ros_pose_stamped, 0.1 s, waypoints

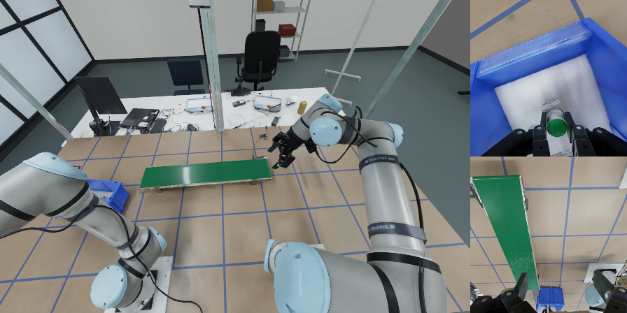R 391 -238 374, -2 50 -87, -100 -2 1, 88. L 420 766 86, 0 0 -100, 87 -50 0, 28. Camera -74 -61 971, 64 -3 -77, -7 -100 -2
right_pose: {position: {x: 0.3910, y: -0.2378, z: 0.3744}, orientation: {x: -0.687, y: 0.679, z: 0.188, w: 0.178}}
right_gripper: {position: 0.0884}
left_pose: {position: {x: 0.4199, y: 0.7663, z: 0.0856}, orientation: {x: 0.866, y: 0.500, z: 0.002, w: 0.000}}
left_gripper: {position: 0.0276}

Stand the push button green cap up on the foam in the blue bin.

right_pose: {position: {x: 0.3907, y: -0.2375, z: 0.3744}, orientation: {x: -0.687, y: 0.679, z: 0.188, w: 0.179}}
right_gripper: {position: 0.0880}
left_pose: {position: {x: 0.4202, y: 0.7658, z: 0.0858}, orientation: {x: 0.867, y: 0.498, z: -0.004, w: 0.005}}
left_gripper: {position: 0.0483}
